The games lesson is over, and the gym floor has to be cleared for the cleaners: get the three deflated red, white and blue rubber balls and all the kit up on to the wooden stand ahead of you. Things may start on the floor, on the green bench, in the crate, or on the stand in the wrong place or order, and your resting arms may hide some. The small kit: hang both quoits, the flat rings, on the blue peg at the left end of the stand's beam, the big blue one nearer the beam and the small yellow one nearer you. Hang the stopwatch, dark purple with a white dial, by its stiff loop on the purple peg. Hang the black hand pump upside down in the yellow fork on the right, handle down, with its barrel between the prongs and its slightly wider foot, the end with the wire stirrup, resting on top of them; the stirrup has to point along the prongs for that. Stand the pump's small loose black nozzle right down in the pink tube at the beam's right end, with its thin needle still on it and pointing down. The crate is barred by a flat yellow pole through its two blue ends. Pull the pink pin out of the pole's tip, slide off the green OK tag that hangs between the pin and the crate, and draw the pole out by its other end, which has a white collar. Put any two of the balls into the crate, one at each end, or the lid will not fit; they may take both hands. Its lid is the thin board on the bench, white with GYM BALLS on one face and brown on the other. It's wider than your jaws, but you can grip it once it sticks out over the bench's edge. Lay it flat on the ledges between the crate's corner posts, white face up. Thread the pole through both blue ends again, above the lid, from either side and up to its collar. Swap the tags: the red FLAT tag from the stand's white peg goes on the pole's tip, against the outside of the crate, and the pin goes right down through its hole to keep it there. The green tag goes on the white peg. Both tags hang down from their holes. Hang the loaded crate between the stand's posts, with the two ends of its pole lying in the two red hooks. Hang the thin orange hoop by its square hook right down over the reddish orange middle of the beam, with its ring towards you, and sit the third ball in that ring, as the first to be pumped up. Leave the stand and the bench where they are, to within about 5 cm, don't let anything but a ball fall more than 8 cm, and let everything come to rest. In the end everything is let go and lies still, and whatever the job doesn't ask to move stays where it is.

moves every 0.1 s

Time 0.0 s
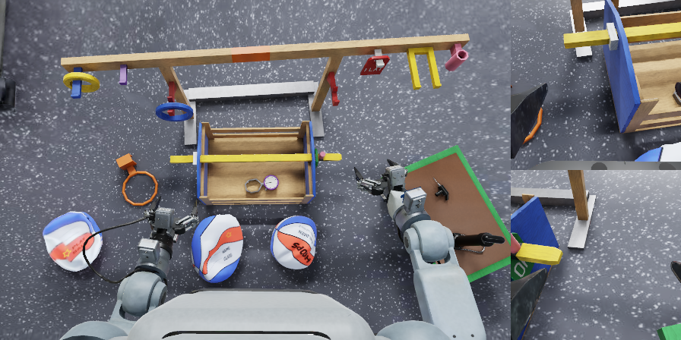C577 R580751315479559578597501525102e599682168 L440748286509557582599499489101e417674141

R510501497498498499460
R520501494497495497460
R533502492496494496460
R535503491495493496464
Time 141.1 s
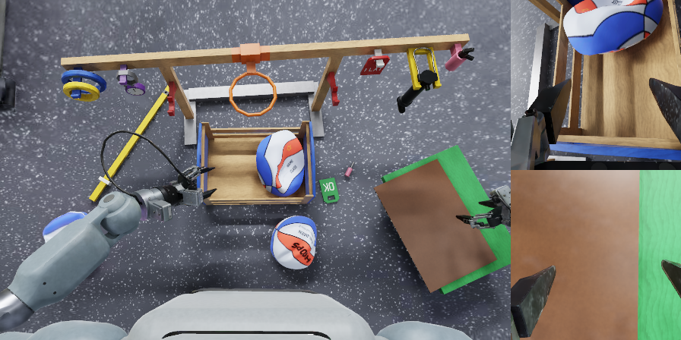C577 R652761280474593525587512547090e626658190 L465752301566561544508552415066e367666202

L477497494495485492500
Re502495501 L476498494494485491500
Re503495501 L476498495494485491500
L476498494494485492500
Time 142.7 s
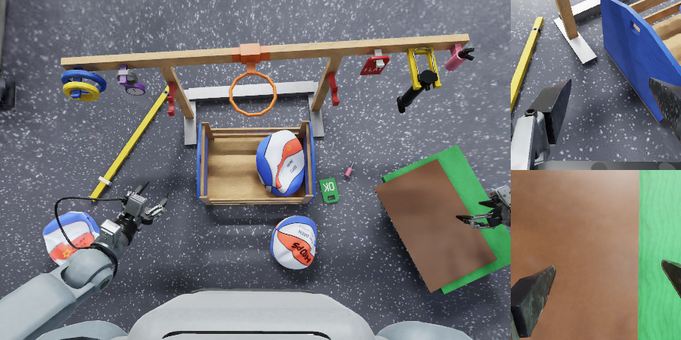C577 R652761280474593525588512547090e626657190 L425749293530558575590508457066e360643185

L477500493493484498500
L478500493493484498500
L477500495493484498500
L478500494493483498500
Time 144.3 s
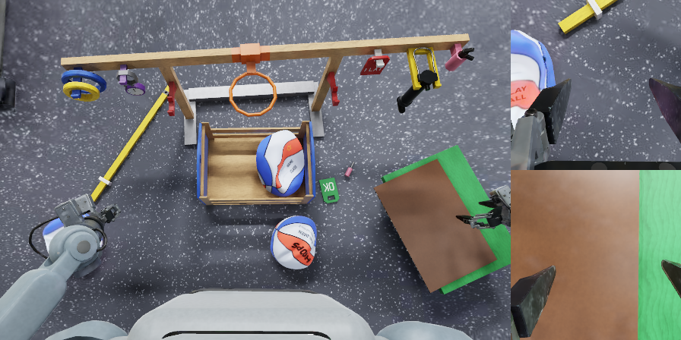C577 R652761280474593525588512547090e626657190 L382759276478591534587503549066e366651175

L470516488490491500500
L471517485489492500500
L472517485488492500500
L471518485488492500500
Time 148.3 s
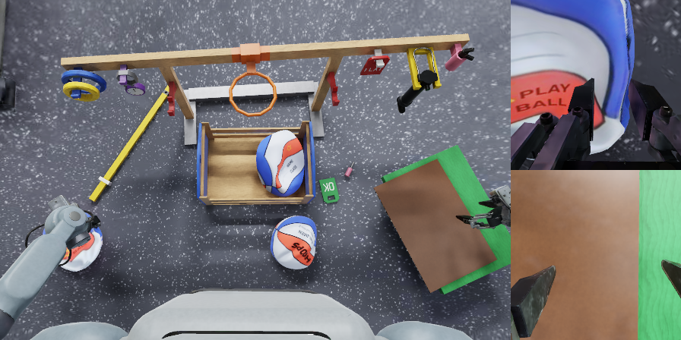C577 R652761280474593525588512547090e626657190 L358795265476597503576517562026e366663194

L500483500
L498477501
L498475502
L499475501
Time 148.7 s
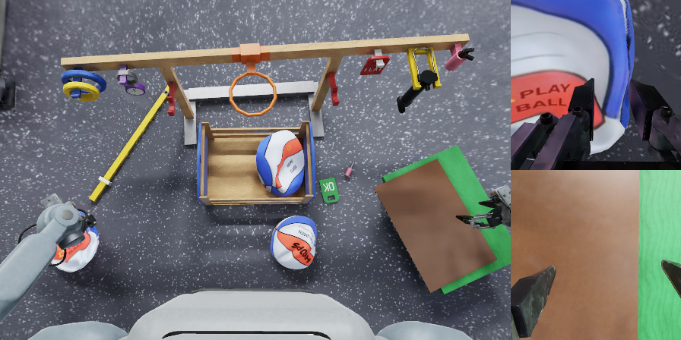C577 R652761280474593525588512547090e626657190 L358787265476597503576517563026e363657194

L499475501
L499477500
L499479500
L499488500e494482506
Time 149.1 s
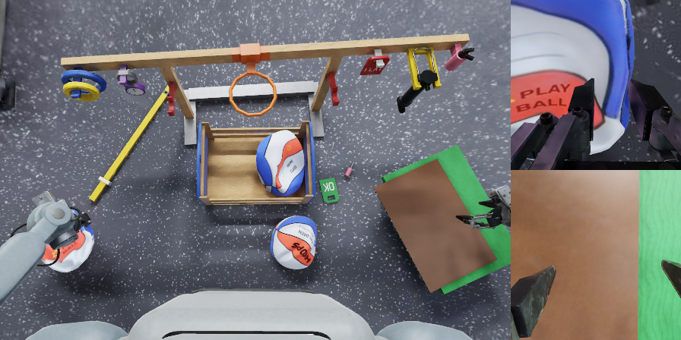C577 R652761280474593525588512547090e626657190 L358779265476597503576517563026e359648195

L499495500e497491505
hold
hold
hold
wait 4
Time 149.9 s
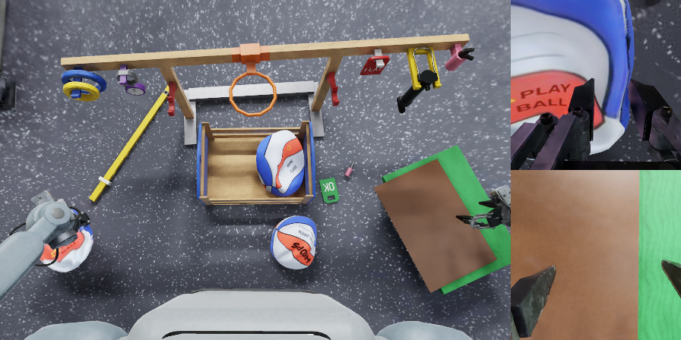C577 R652761280474593525588512547090e626657189 L358777265475597503576518562026e358645196

R491498494503498498460 L507499502502506500490
R483497488506497496460 L514498504504513501490
R474497481508496495460 L522498503504517501490
R472495480509495494474 L525498502504518501490
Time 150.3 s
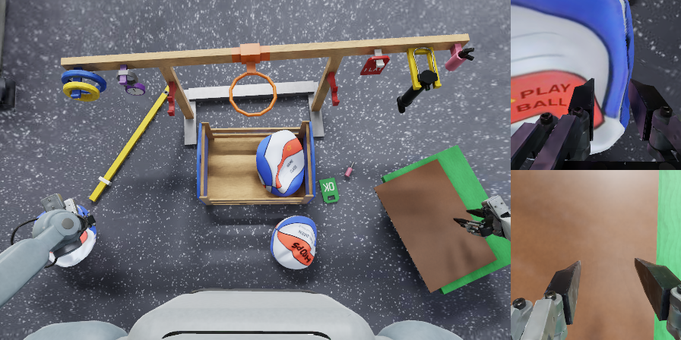C577 R646760275479592532586502551044e621657176 L363776267475596513586516548026e357641197

R471493480509495493486 L526498503504519500490
R471492481510495493494 L526498503504519500490
R470492481510495494500 L525498503505518501490
R471493480509495493500 L525498503505518501490
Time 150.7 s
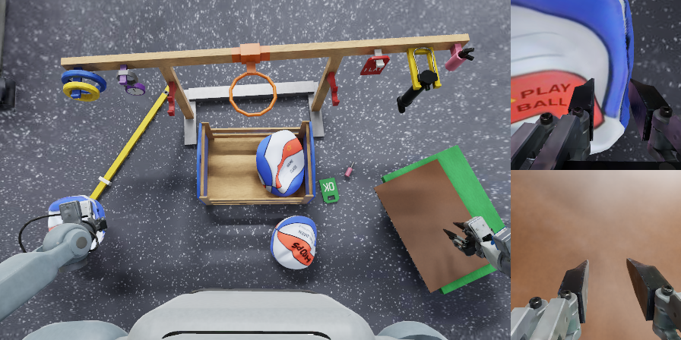C577 R637759268485589542583488555034e612658159 L371775270477594525595516527026e356637198

R471493481509495493500 L525498503504519501490
R470493481510496494500 L524497503504519501490
R471494480510496493500 L525497504505518500490
R471495479509495493500 L525498503505518500490
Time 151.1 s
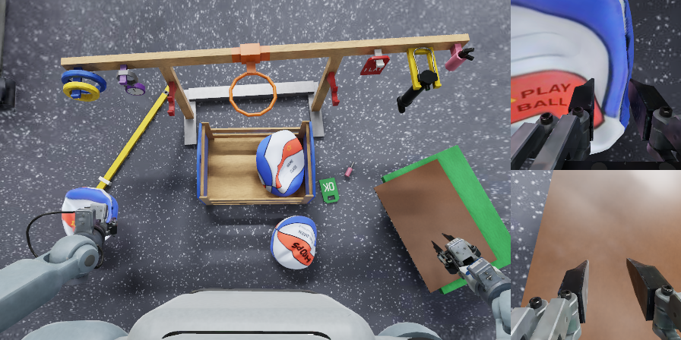C577 R625756258492583555576469558034e596655142 L382774273486591539599517498026e356635200

R470496480510495493500 L524498503505518501490
R470498480511494492500 L523497503504518501490
R472503480512494491500 L524497504504518501490
R475506482513494491500 L524497505505518501490
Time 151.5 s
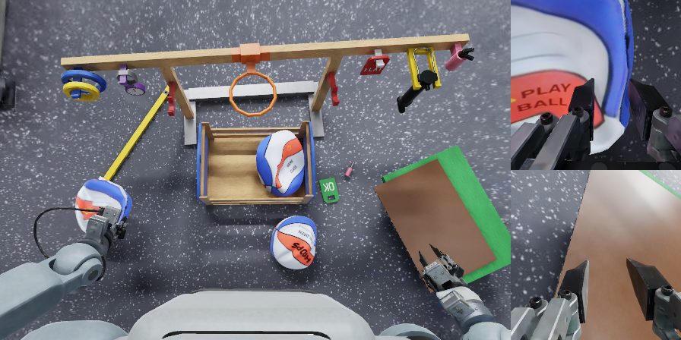C577 R615755251497572569564449557034e581652132 L391772275495588548594520472026e356634200

R479511486512494491500e475500490 L524497505505518500490
R486515488512494490500e484504496 L524498505505518501490
R488516490512493490500 L522497506505518501490
R490519490511494491500 L522497505505518501490
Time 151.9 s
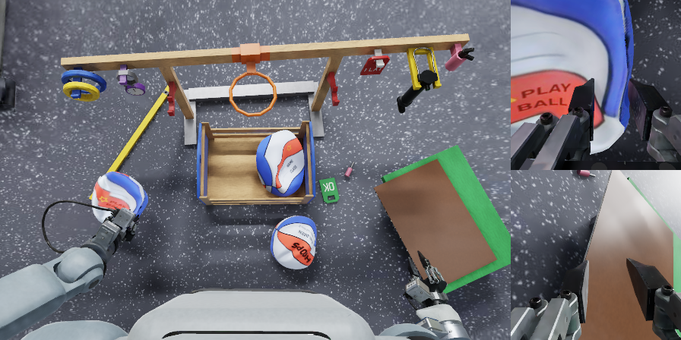C577 R609759247498558581549429551034e573655130 L402771277508584554582524449026e356635200

R492519493512494491500 L521496506505518502490
R493519494512494490500e511514509 L523495507505518501490
R494519493512495489500e519511511 L527490509505517501490
R491521491511494489500 L529487510504516502490
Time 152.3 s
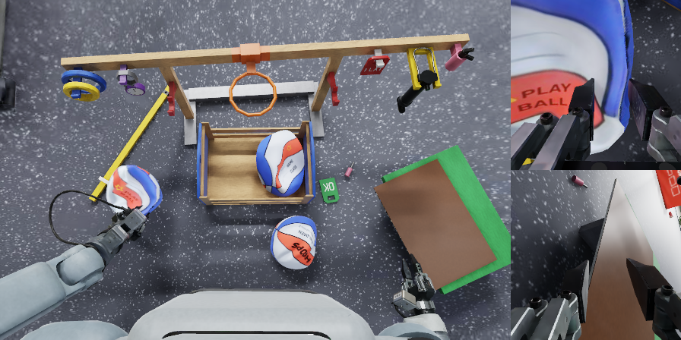C577 R606765245498541591531413539034e574661134 L412768280520581555565531431026e356635201

R496521494510497488500 L532483511504515502490
R502518499510500487500e505525516 L532481512504514502490
R508515503508505486500e502522514 L532481511503513502490
R510514505505507486500 L531479511502512502490
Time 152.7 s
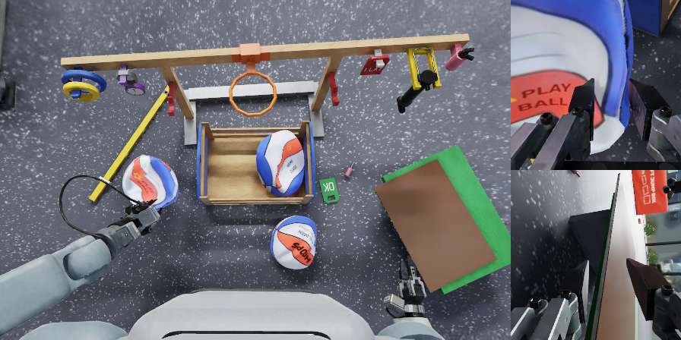C577 R607770245505529596515405528034e575670139 L422762283527580554550535421026e356636201

R510509507505508488500 L532478511502511501490
R511506507505508490500 L532478513503511501490e502509497
R506504504503505494500 L531478513503511502490e502513496
R502502502e508500503 L531477513503511502490
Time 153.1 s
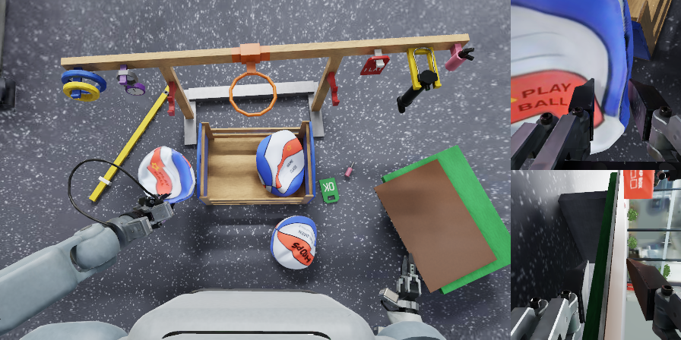C577 R611772247519520596504402520034e569677143 L436754287534580549533539414026e357639201

Re513495500 L532476514504511501490
R497501500 L532477514503511501490
R497501499 L532478511502511502490
L532477513503511502490
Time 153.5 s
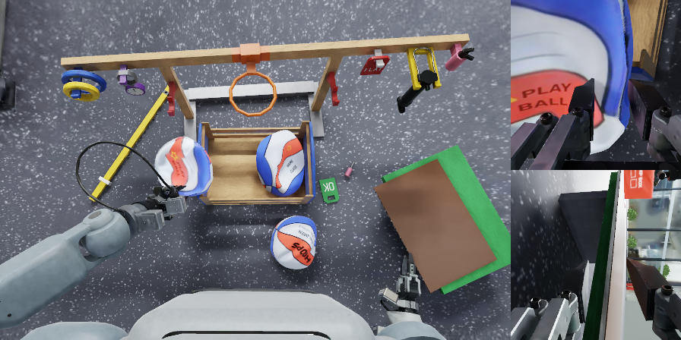C577 R611772247518521596504402520034e572676143 L446747291538580546519542411026e358645202

L532477513503512501490
Re509496500 L532477513503511501490
Re511496500 L532481514503511503490
R497501501 L535484514501512503490
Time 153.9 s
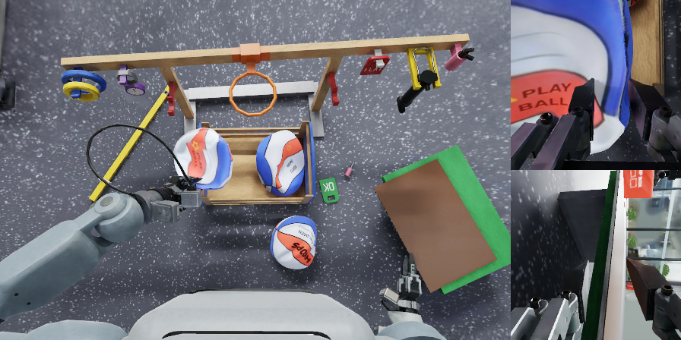C577 R611772247519521596503402520034e574676143 L460740295543581539499544410026e362657208

L534495517498511505490
L529505521497509507490
L523516519495506508490
L516524518494504509490
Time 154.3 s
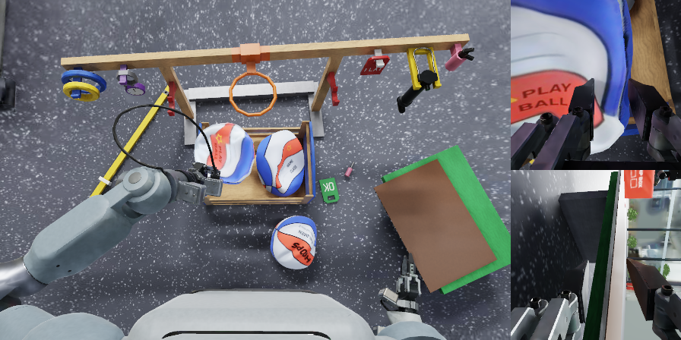C577 R611772247518521596504402520034e575676143 L470744301538588528484537408026e372672222

L511530515492502509490e532531532
Re508497500 L508532514492500509490e533528528
Re508496500 L507533513493499508490
L505534513493500508490
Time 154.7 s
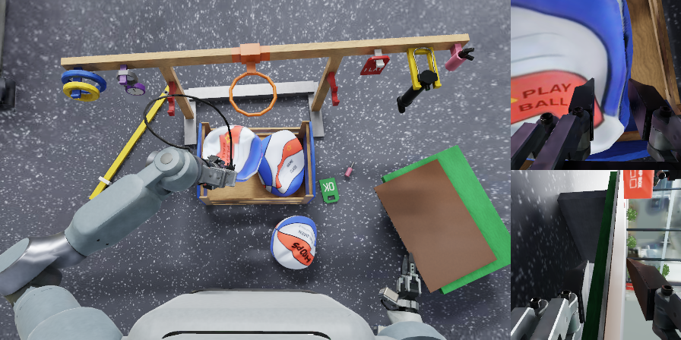C577 R611772247518520596503402520034e576675144 L474757305527595518478524405026e384682234

L503534510494500506490
L501535508496500505490
L498536504498500503490
L497536502e514515492
